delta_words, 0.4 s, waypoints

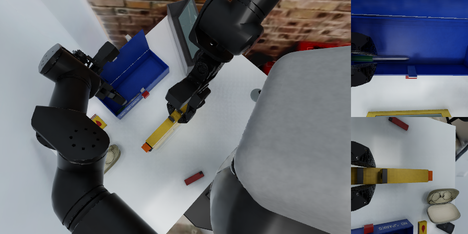R 1 707 139, -35 86 -37, -73 -1 68, 30. L -200 805 221, 38 92 -12, 67 -36 -65, 12. Camera 854, 0 98 19, 100 0 0

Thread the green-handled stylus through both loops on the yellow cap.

R right 0 close 30 L right 1 down 12 near 3 tipaway 0 open 1
